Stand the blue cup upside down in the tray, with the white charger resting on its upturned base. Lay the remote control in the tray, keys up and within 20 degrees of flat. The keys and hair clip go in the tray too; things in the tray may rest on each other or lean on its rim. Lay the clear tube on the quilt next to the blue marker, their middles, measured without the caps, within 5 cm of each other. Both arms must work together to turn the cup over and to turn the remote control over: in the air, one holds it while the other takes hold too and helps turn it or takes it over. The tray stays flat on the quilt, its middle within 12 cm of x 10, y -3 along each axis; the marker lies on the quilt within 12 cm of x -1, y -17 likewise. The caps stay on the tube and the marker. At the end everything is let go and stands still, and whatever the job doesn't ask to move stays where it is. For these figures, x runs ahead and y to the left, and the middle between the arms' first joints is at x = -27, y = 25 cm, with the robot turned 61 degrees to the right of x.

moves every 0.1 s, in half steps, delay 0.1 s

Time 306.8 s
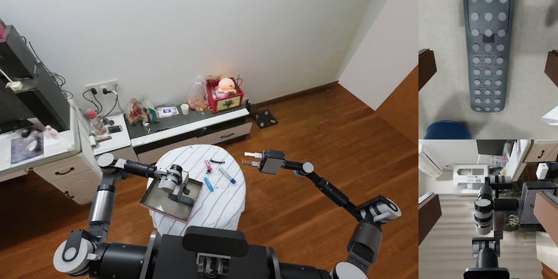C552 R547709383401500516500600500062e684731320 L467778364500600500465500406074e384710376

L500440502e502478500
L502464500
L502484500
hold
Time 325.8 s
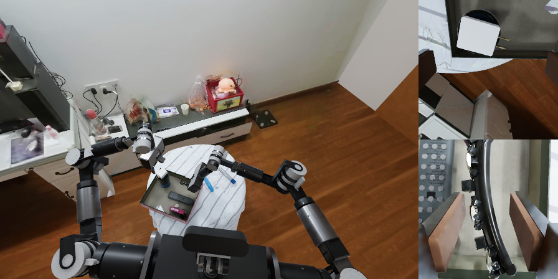C552 R477773378460591513531500595029e590710350 L437738387500600500465501406074e361692370

R500526500
R500516500
R500518500
R500526500
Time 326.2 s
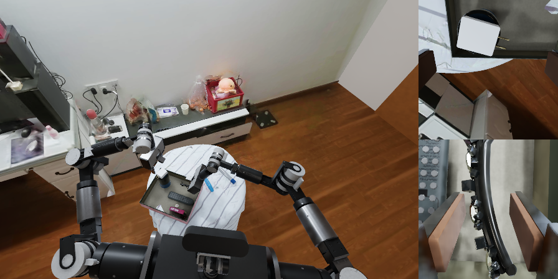C552 R477777378460591512531501595029e590713350 L437738387500600500465501406074e361692370

R500516498
R500516498
R500524500
R502516500
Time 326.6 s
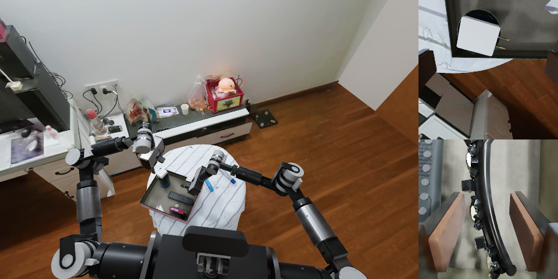C552 R477782378460591513531501595029e590715350 L437738387500600500465501406074e361692370

R500516500e502522498
R500524500e500528496
R500516498
R500514500
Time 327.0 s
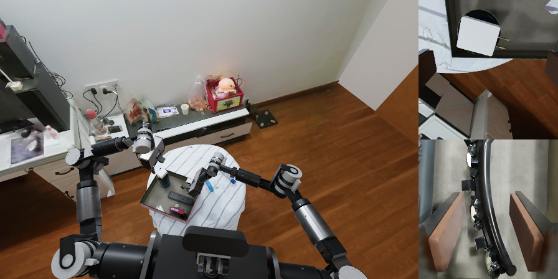C552 R477786378460591512531501595029e590719349 L437738387500600500465501406074e361692370

R500520500
R500520500
R500514500
R500506500500498500514
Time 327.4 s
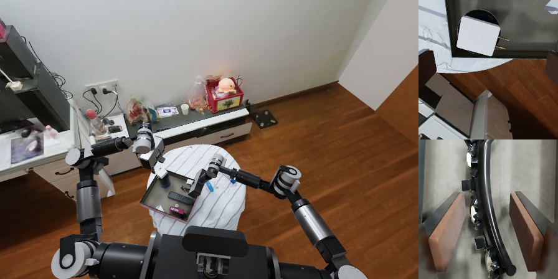C552 R477790378460591512531501595029e590721349 L437738387500600500465501406074e361692370

R500502500500498500512
R500500500500500500505
hold
hold
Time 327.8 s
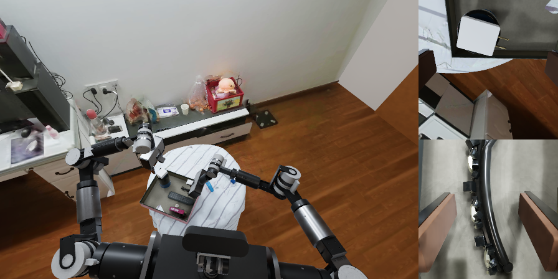C552 R477790378460591512530501595041e590722349 L437738387500600500465501406074e361692370

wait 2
R500484500
R500470500
R500444500500500500521
R500420500500500500521
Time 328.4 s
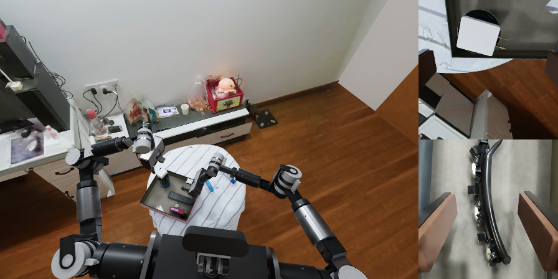C552 R477785378460591512530501595048e589719349 L437738387500600500465501406074e361692370

R500414502500500500506
R500414502
R498438502
R498462502
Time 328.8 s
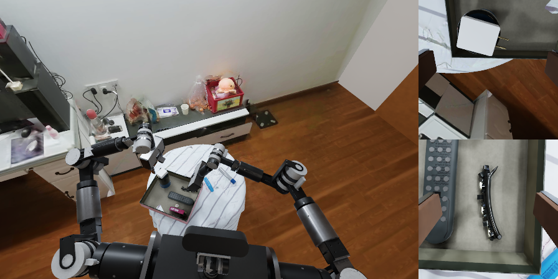C552 R478768378460591512530501595061e589709350 L437738387500600500465501406074e361692370

R500482500
R500496500
hold
hold
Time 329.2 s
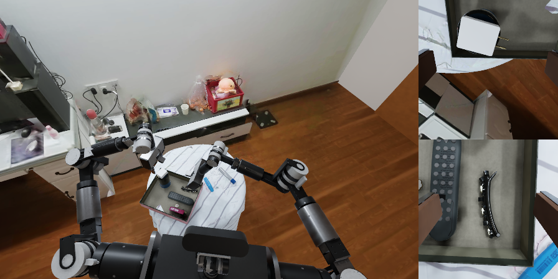C552 R477764378460591512530501595061e591707351 L437738387500600500465501406074e361692370

R569520541495518492500e539500510
R728562616485560473500e623500521
R678546587488546481500e594500514
R705544577488550479500e609498506
R743550574485560473500e621498501
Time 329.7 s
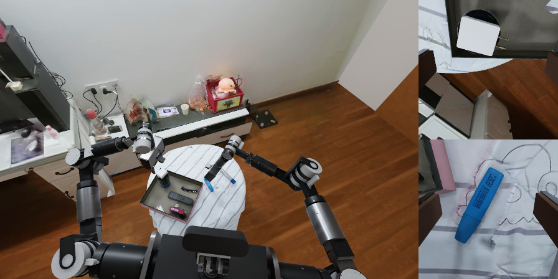C552 R514774395478596514560502580061e606707353 L437738387500600500465501406074e361692370

R618522536493528491500e562500499
R519504506
hold
hold
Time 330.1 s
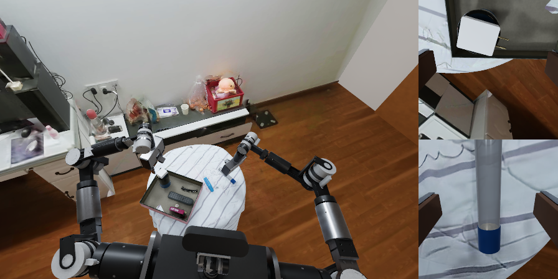C552 R536778402487598512574501567062e620707353 L437738387500600500465501406074e361692370

hold
R502508500500500500491
R502518500500502500491
R502524500500504500488
R502526500500504500490
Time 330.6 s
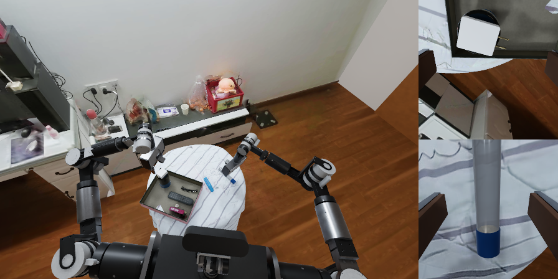C552 R537781402488598513575501566051e620708353 L437738387500600500465501406074e361692370

R500526500
R498524500
R498524502
R498526502
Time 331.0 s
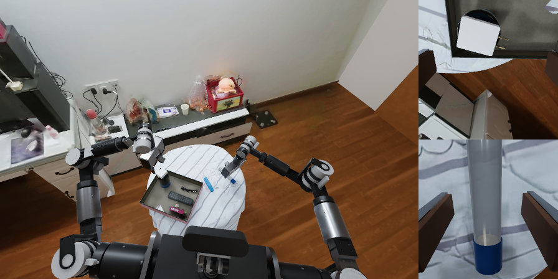C552 R537786402488598513576501565045e620711353 L437738387500600500465501406074e361692370

R498522500
R500518500
R500516500
R498512500
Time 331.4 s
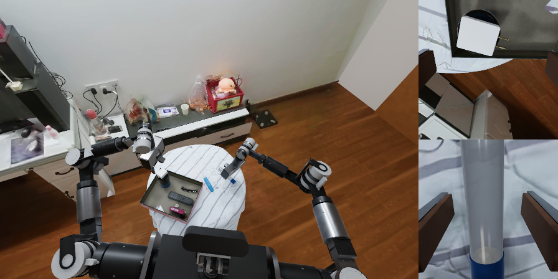C552 R536791403488598513576501565045e619713353 L437738387500600500465501406074e361692370

R498506500500500500460
R500502500500500500460
R500500500500500500478
R500500500500500500479
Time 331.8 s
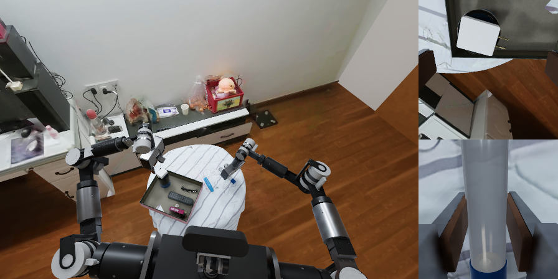C552 R536792403488598513576501565022e619714353 L437738387500600500465501406074e361692370

R500500500500500500479
hold
R500488500
R500478500
R500464500
R500452500
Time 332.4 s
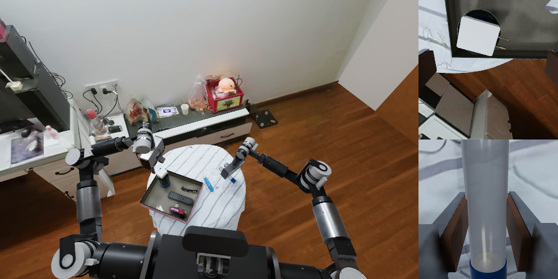C552 R536788403488598513576501566022e619712353 L437738387500600500465501406074e361692370

R500460502
R500470502
R500484500
hold
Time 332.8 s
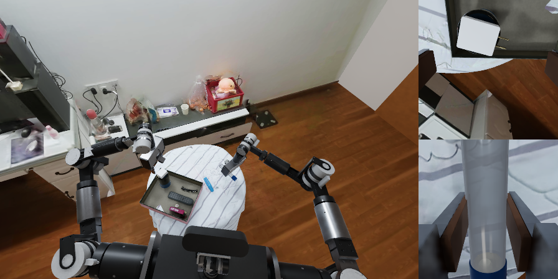C552 R536781403488598513576501566022e619708353 L437738387500600500465501406074e361692370

hold
hold
R487502495500504500490e486500501
R456508483500512498490e458506501
R422512468500520498490e430512500
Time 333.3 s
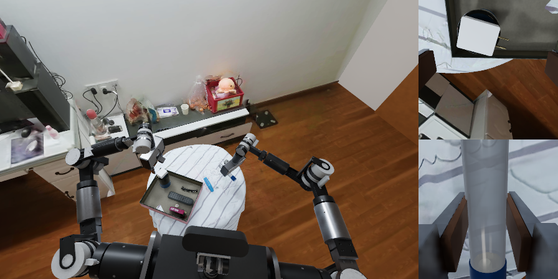C552 R534781402489598513578501563022e616708353 L437738387500600500465501406074e361692370

R407512458500524500490e419514497
R415510459500522502490e427512494
R443506472500514502490e451508495
R479502488e480504498
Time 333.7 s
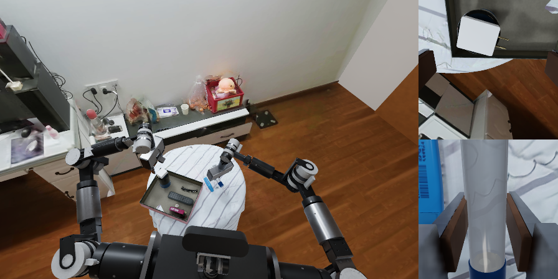C552 R517783394491598515587501549022e602710353 L437738387500600500465501406074e361692370

R496500496
hold
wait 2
R500510500
R500520500
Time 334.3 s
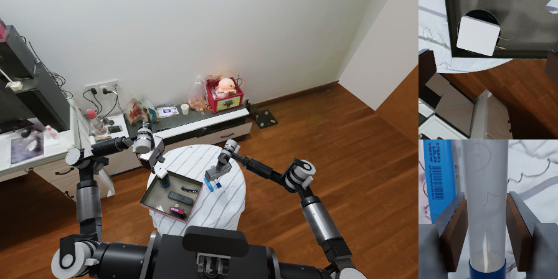C552 R515784393491598515588501548022e600711352 L437738387500600500465501406074e361692370

R502522500
R502524500
R500522500
R500518500
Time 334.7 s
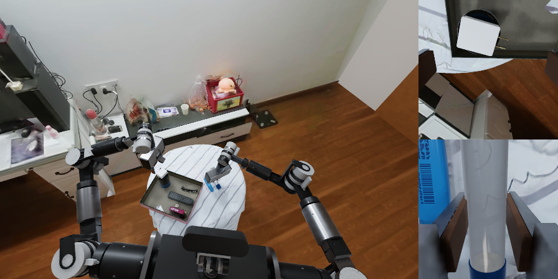C552 R515789393491598515588501548022e600714352 L437738387500600500465501406074e361692370

R500514500
R500512500
R500506500500500500514
R500502500500500500510
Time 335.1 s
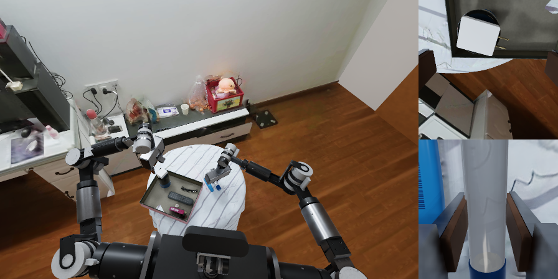C552 R515791393491598515588501548025e600715352 L437738387500600500465501406074e361692370

hold
hold
hold
hold
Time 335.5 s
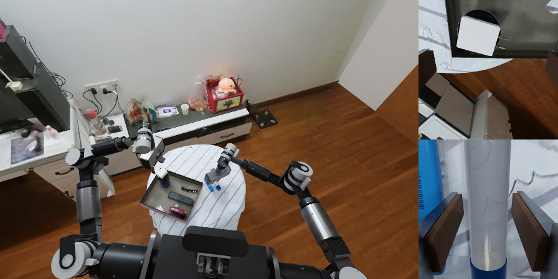C552 R515792393491598515588501548032e600715352 L437738387500600500465501406074e361692370

hold
R500484500
R500470500
R500446500
R500424500
R498418502500500500540
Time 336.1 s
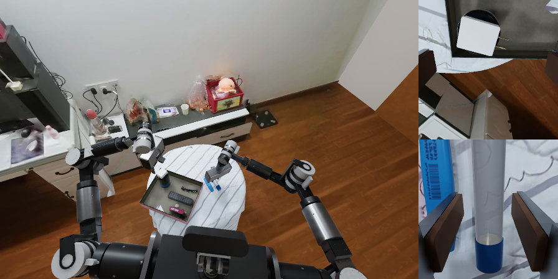C552 R515783393491598515588501548032e600711352 L437738387500600500465501406074e361692370

R498418502500500500540
R500440502502498500519
R500462502
R500482500e498500500
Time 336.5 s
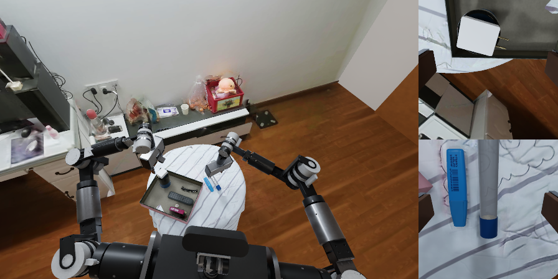C552 R515768393491598515588500548073e600702352 L437738387500600500465501406074e361692370

R500496500e498508500
hold
hold
hold
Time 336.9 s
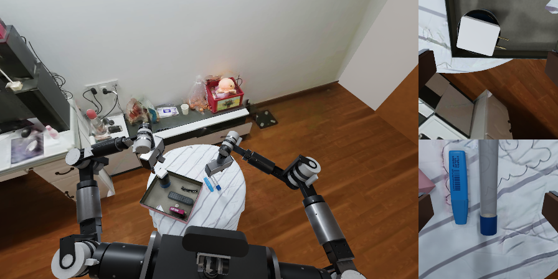C552 R515767393491598515587500548073e600702352 L437738387500600500465501406074e361692370

hold
hold
hold
hold
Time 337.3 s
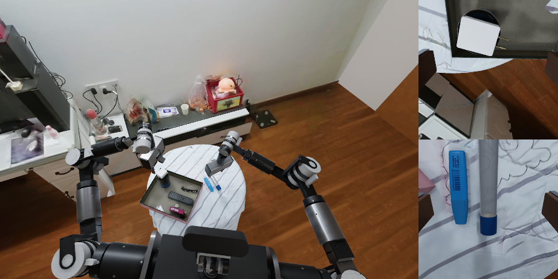C552 R515767393491598515587500549073e600702352 L437738387500600500465501406074e361692370

hold
hold
hold
hold
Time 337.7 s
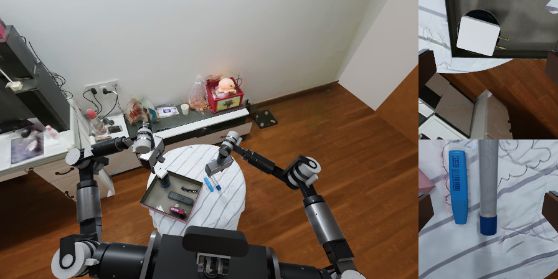C552 R515767393491598515587500549073e600702352 L437738387500600500465501406074e361692370

hold
hold
hold
hold
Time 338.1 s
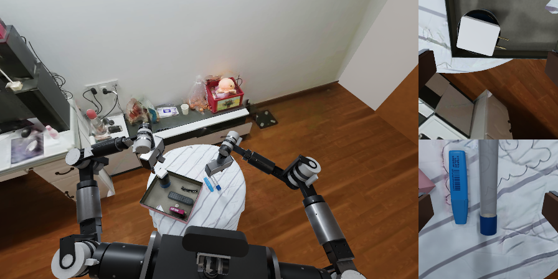C552 R515767393491598515587500549073e600702352 L437738387500600500465501406074e361692370

done
